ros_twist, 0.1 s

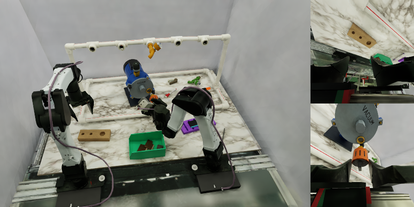R 367 -79 116, 98 17 -2, 13 -64 76, 52. L 276 292 171, 0 1 -100, 52 -85 0, 72. Camera -425 22 886, 71 -9 -70, -12 -99 0

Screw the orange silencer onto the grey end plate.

right_twist: {linear: {x: -0.006, y: -0.006, z: -0.005}, angular: {x: 0.00, y: 0.00, z: 0.00}}
right_gripper: {position: 0.011}
left_twist: {linear: {x: 0.000, y: 0.000, z: 0.000}, angular: {x: 0.00, y: 0.00, z: 0.00}}
left_gripper: {position: 0.073}
